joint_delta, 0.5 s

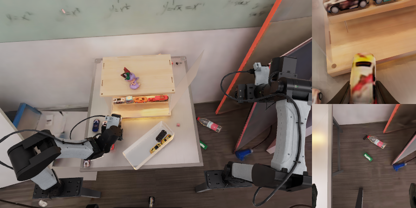R joints -12 77 98 -84 -6 -10, 275 -433 321, 48 0 -88, -1 -100 0, 98. L joints -56 102 34 25 -36 -25, 292 133 44, 82 -17 -55, -23 -97 -5, 26. Camera -93 -42 956, 47 -3 -88, -5 -100 1

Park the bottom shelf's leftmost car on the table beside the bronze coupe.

R500500500500500500501 L380219318221345236490
